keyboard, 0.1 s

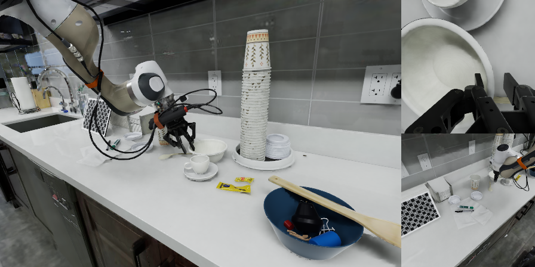R -66 315 738, 37 93 -3, -93 37 6, 30. Camera 361, -2 33 94, 100 6 0

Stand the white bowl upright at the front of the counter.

> x1
